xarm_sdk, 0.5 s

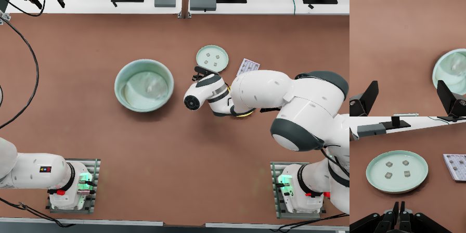R 526 -125 32, 71 -30 -64, -40 -92 -1, 8. L 612 523 417, 3 -5 -100, 1 -100 5, 89. Camera -55 37 1038, 33 1 -94, 1 -100 -1
right.set_servo_cartesian([526.1, -125.0, 31.7, -179.0, -50.2, -24.1])
right.set_gripper_position(81)
left.set_servo_cartesian([611.9, 522.9, 417.4, 177.2, -1.5, 0.5])
left.set_gripper_position(850)

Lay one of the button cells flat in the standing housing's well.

right.set_servo_cartesian([519.1, -126.9, 37.0, -180.1, -49.7, -22.9])
right.set_gripper_position(77)
